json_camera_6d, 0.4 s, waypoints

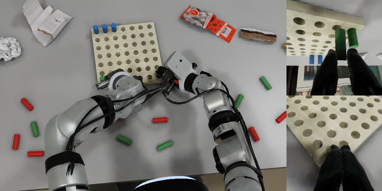R 47 -67 1022, -71 -32 63, 58 -77 26, 0. L -82 -48 977, -33 -23 92, -88 43 -21, 12. Camera 963, 0 -34 -94
{"right": {"position": [0.047, -0.067, 1.022], "rotation": [-0.404, -0.552, -0.729, 0.581, -0.770, 0.261], "gripper": 0.000}, "left": {"position": [-0.082, -0.048, 0.977], "rotation": [0.350, 0.872, 0.342, -0.877, 0.434, -0.208], "gripper": 0.012}}

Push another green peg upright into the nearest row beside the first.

{"right": {"position": [0.050, -0.060, 1.029], "rotation": [-0.420, -0.571, -0.706, 0.584, -0.765, 0.272], "gripper": 0.000}, "left": {"position": [-0.083, -0.047, 0.986], "rotation": [0.351, 0.871, 0.343, -0.875, 0.436, -0.210], "gripper": 0.000}}
